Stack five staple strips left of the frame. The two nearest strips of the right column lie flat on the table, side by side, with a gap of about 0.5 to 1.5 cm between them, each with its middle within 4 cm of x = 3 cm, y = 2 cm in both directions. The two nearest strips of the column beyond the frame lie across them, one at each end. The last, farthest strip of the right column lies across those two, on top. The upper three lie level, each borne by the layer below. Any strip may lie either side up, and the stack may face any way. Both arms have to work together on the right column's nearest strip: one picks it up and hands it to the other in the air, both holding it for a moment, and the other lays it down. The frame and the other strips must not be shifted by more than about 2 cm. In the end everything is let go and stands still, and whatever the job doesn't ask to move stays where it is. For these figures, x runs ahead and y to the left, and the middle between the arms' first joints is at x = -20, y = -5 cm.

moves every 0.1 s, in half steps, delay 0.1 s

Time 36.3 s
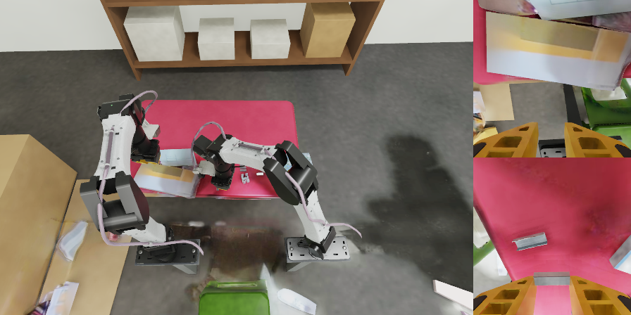C561 R485726348500600500515500599023 L423690355504600498600496496018

R495520483497458495490
R492518485498472498490
R490510484498484500490
R492508485498490500490
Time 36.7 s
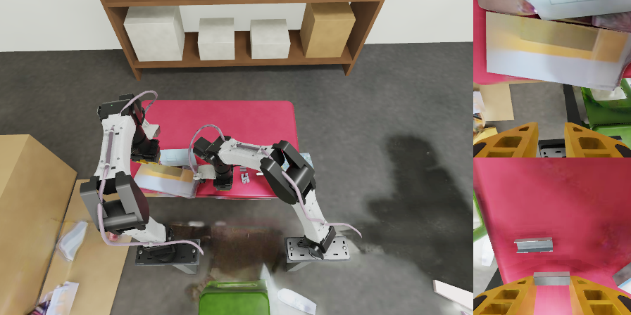C561 R485728349501600500503500600023 L423690355504600498600496496018

R493506483498492500490
R493508483498494500490
R493508483
R495508483
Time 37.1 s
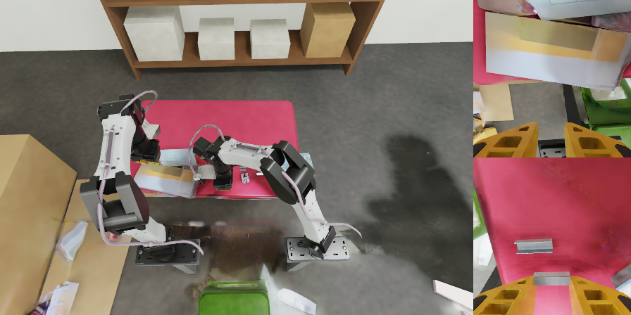C561 R485728348501600500501500600023 L423690355504600498600496496018

R496506485
R497504491
R498502498
hold
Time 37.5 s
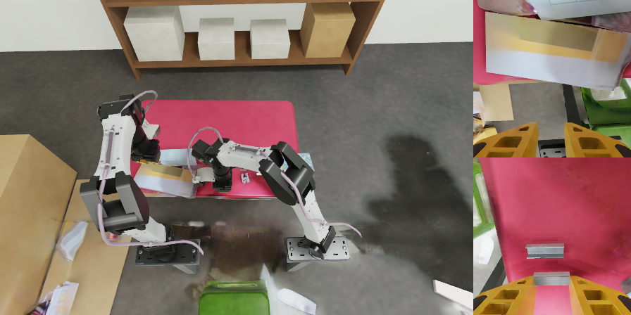C561 R484729347502600499500501600023 L423690355504600498600496496017

hold
R503492492
R506484487
R504482487
R501478492
R498478500
R496482501
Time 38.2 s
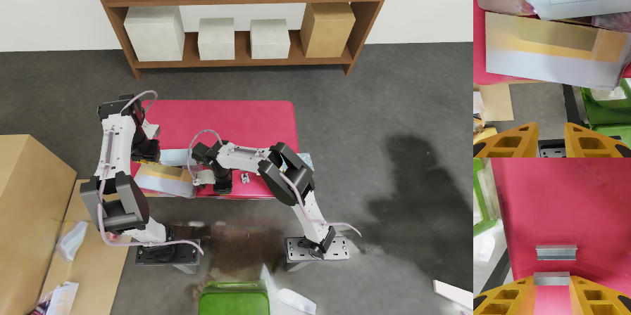C561 R485730345503600498499502600023 L423690355504600498600496496017

R495484503
R495488503
R495490503
R493494505
R493494505
R495494503
R495494503
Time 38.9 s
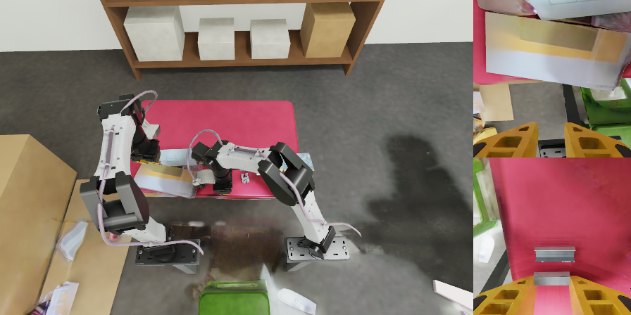C561 R484730345503600499499501600023 L423690355504600498600496496017

R495494503
R495494503
R495494503
R496494501
R496494501
R496494501
R497494504
R497494504
R497494504
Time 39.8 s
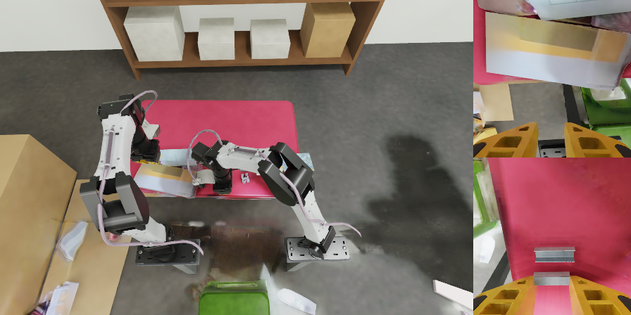C561 R484730345503600499499501600023 L423689355504600499600496496017

R498494502
R497494504502500502514
R498494502500500502511
R498494502500500502507
R498494502
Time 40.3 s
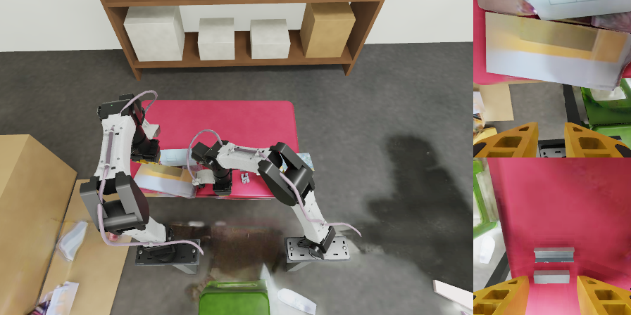C561 R484730345503600499500501600034 L423689355504600499600496496017

R498494502
R498494502
R495482503503500505500
R491470505505500507500
R489454508508500511500
R486438510512500516500
R489430508508516511500
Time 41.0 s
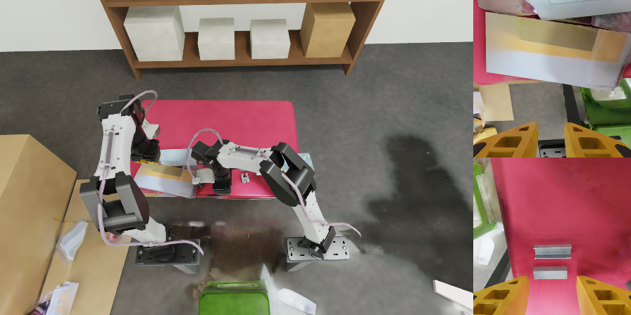C561 R483726346499600501500499600034 L423689355504600499600496496017

R493430505505532507500
R507436517501546504500
R521438530502554502500
R535452544502556502500
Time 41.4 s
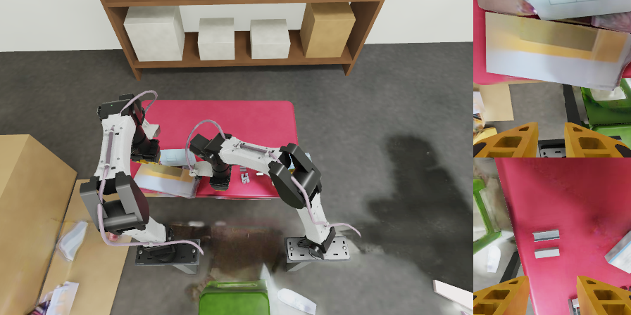C561 R483717346498600502516498599034 L423689355504600499600496496017

R547466560501560504500
R556480564502560502500
R559484560500558500500
R556486556500556500500
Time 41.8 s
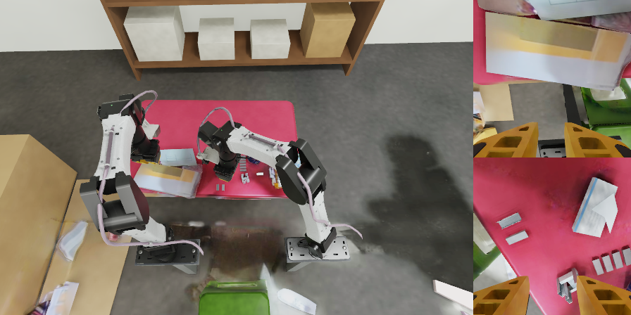C561 R491715355499600502547499588034 L423689355504600499600496496017

R555486558500556502500
R552500551500556500500
R549512545500556500500
R534526526498556500500
